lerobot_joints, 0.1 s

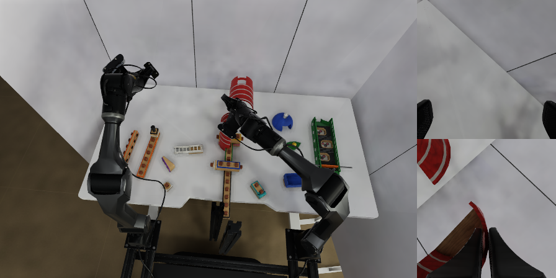R joints 47 102 -96 -43 42 -81, 418 -1 271, 81 24 -54, 20 75 63, 5. L joints 3 90 -107 -3 65 -39, 438 319 331, 70 -3 -71, 47 -74 48, 99. Camera -149 49 993, 49 3 -87, 7 -100 1
{"right_j1.pos": 47.2, "right_j2.pos": 102.1, "right_j3.pos": -96.2, "right_j4.pos": -42.6, "right_j5.pos": 42.3, "right_j6.pos": -80.9, "right_grip.pos": 5, "left_j1.pos": 2.6, "left_j2.pos": 90.5, "left_j3.pos": -107.4, "left_j4.pos": -3.0, "left_j5.pos": 65.4, "left_j6.pos": -38.8, "left_grip.pos": 99}

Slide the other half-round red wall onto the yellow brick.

{"right_j1.pos": 40.4, "right_j2.pos": 102.8, "right_j3.pos": -98.0, "right_j4.pos": -26.0, "right_j5.pos": 49.6, "right_j6.pos": -66.5, "right_grip.pos": 0, "left_j1.pos": 2.5, "left_j2.pos": 90.3, "left_j3.pos": -107.1, "left_j4.pos": -2.2, "left_j5.pos": 66.1, "left_j6.pos": -39.1, "left_grip.pos": 100}
